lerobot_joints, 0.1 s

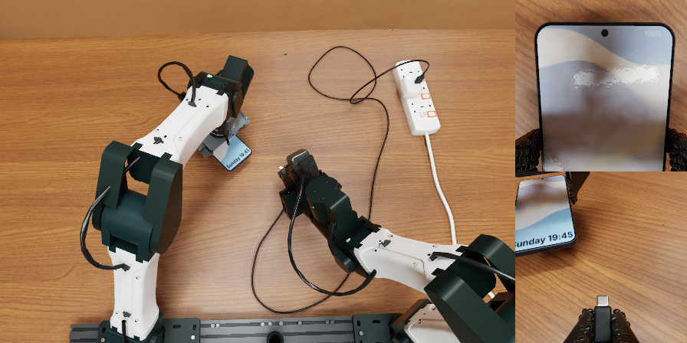R joints 38 92 25 37 6 6, 320 -34 78, 75 42 -51, 48 -88 -2, 10. L joints -22 128 100 -56 -13 -63, 431 124 49, 17 18 -97, 67 -74 -2, 76. Camera 66 33 789, 35 0 -94, -2 -100 0
{"right_j1.pos": 37.5, "right_j2.pos": 91.8, "right_j3.pos": 24.5, "right_j4.pos": 37.4, "right_j5.pos": 6.2, "right_j6.pos": 6.0, "right_grip.pos": 10, "left_j1.pos": -21.7, "left_j2.pos": 128.3, "left_j3.pos": 99.5, "left_j4.pos": -56.3, "left_j5.pos": -13.0, "left_j6.pos": -62.8, "left_grip.pos": 77}

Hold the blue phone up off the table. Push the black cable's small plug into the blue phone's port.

{"right_j1.pos": 32.0, "right_j2.pos": 87.3, "right_j3.pos": 26.5, "right_j4.pos": 34.5, "right_j5.pos": -8.1, "right_j6.pos": -5.5, "right_grip.pos": 0, "left_j1.pos": -25.8, "left_j2.pos": 122.7, "left_j3.pos": 98.4, "left_j4.pos": -60.4, "left_j5.pos": -15.3, "left_j6.pos": -73.5, "left_grip.pos": 35}
